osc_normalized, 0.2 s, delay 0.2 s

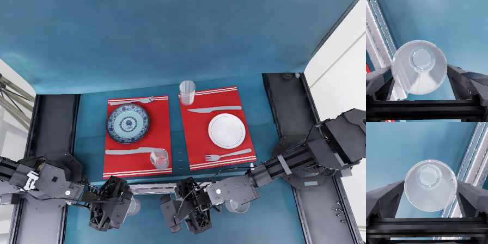R -137 -6 98, -12 40 -91, 96 29 1, 67. L -113 185 89, -15 -38 -91, -92 39 -1, 67. Camera -156 -8 870, 38 -3 -92, -8 -100 0

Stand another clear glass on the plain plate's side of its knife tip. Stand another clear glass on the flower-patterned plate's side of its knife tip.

[-0.003, 0.002, 0.000, 0.000, 0.000, 0.000, -1.00, -0.001, 0.000, 0.002, 0.000, 0.000, 0.000, -1.00]
